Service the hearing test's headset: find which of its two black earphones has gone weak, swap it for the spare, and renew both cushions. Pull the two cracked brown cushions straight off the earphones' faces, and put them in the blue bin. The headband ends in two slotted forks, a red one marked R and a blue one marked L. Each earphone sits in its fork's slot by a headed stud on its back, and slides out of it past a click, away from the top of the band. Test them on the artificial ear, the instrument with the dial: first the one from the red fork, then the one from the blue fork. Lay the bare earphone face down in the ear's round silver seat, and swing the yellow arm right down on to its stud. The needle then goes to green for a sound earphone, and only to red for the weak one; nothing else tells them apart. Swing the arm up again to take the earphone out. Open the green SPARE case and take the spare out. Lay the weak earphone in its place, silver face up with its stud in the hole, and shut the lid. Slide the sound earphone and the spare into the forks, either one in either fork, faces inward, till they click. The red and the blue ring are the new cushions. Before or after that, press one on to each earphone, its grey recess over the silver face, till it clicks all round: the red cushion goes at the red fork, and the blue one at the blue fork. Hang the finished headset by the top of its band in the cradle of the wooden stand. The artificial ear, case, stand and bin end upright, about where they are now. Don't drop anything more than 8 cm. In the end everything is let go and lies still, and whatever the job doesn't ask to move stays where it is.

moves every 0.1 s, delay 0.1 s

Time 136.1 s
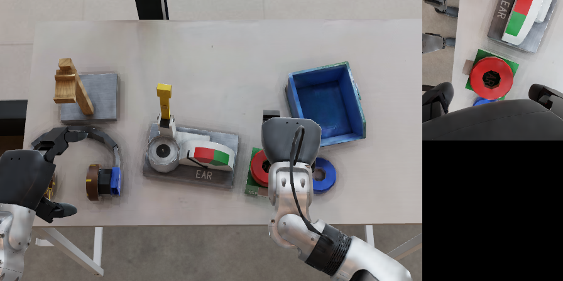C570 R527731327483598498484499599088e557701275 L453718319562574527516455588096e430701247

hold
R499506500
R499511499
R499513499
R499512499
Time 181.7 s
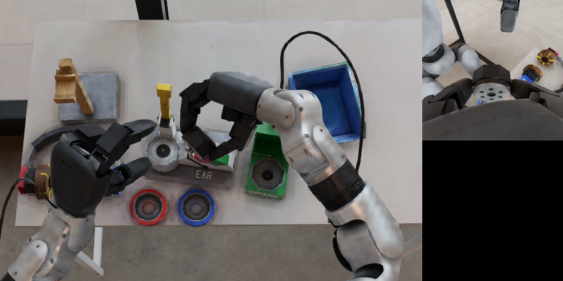C570 R497698325440552439433508574043e551686288 L481684317580530553513407534064e430698255

R491485499487505508490
R492486499489504507490
R492486499490504507490
R492486498489504507490
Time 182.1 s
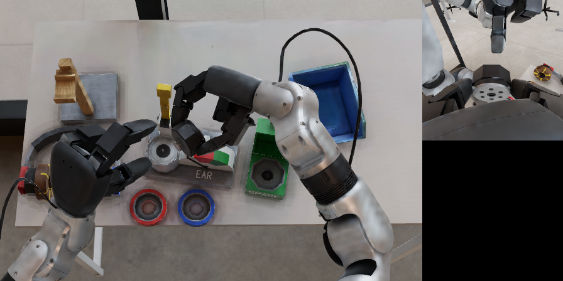C570 R494694325432537437437514577043e548685289 L481684317580530553513407534064e430698255

R494488498491503506490
R494489498493502505490
R494489498493502505490
R493488498493502505490
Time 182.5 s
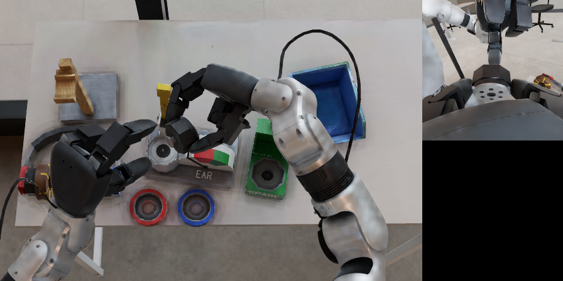C570 R492691324427526437440520578043e546684290 L481684317580530553513407534064e430698255

R494489499493502505490
R495491499495501504490
R497494499498500502490
R498495498
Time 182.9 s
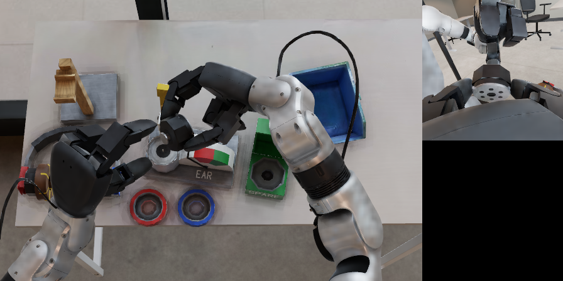C570 R491690324425521437441522578043e545683290 L481684317580530553513407534064e430698255

R498495498
R498495498
R498496498
R499497499
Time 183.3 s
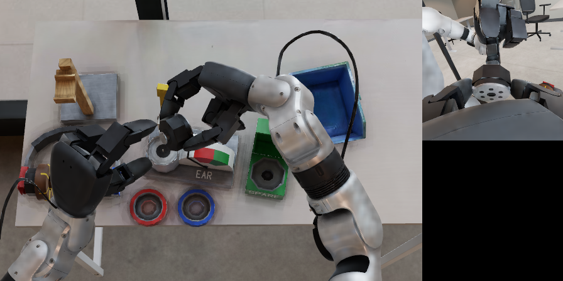C570 R491689324425520437441522578043e545683290 L481684317580530553513407534064e430698255

R500498499
hold
hold
hold
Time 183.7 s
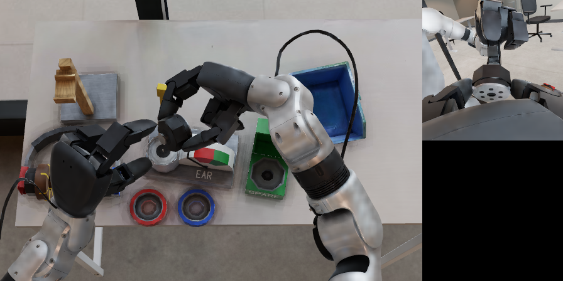C570 R491689324425520437440521577043e545683290 L481684317580530552513407534064e431698255

hold
L503502502
L506503505
L509505508501500500500
L509507509
L508507508
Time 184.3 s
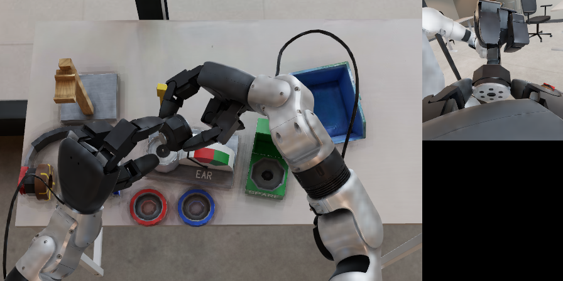C570 R491688324425520437440521577043e545683290 L485685319581529552512406533064e432699257

L507506506
L503504504
L503504504500499500500
L504504505
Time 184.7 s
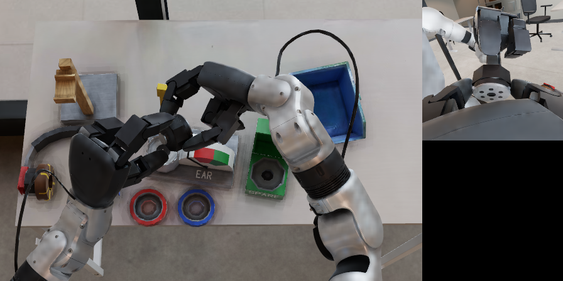C570 R491688324425520437440521577043e545683290 L487686320580529552512407533064e434701259

L505504506501499499500
L505504506
L503503504
L501502502
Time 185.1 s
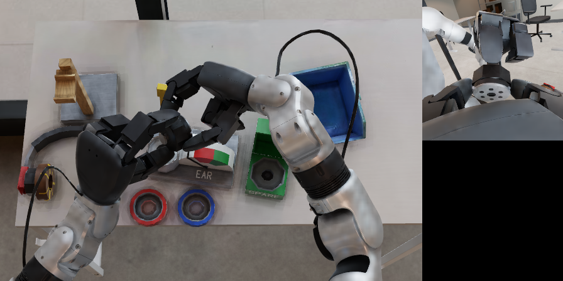C570 R491688324425520437440521577043e545683290 L489687322581528552511406533064e436702261

L499501501500499501462
L499501501500499500462
L499501501500499500472
L500501500500500500484
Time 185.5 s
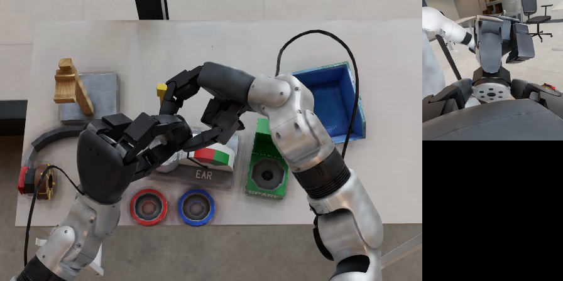C570 R491688324425520437440521577043e545683290 L489687322580528553511406533043e436702261

L500501500500500500485
L500501500500500500485
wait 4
R500500501500500500520
R500500500500500500520
R500500500500500500514
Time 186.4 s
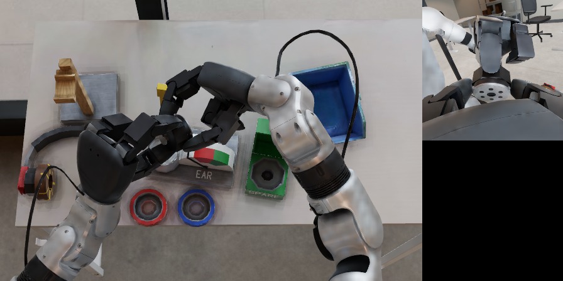C570 R491689324425520437441522578047e545683290 L489687322580528553511406533043e436702261

R499500499500499500511
R499500500500500500508
R499500500500500500507
R499500500500500500506
